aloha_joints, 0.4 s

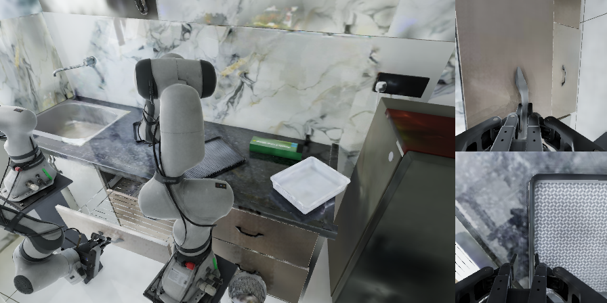R joints 30 22 15 -128 -17 148 -5, 384 -81 65, 4 -4 -100, 89 -46 6, 30. L joints 19 -78 -136 -102 -8 123 -40, -43 -8 -99, 85 11 -52, -52 -7 -85, 12. Camera -370 -802 896, 70 39 -60, 48 -87 -1
[0.325, -1.366, -2.382, -1.775, -0.137, 2.140, -0.696, 0.13, 0.524, 0.377, 0.264, -2.240, -0.297, 2.588, -0.080, 0.33]

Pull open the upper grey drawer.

[0.325, -1.385, -2.394, -1.690, -0.125, 2.048, -0.730, 0.00, 0.538, 0.386, 0.249, -2.224, -0.319, 2.597, -0.055, 0.34]
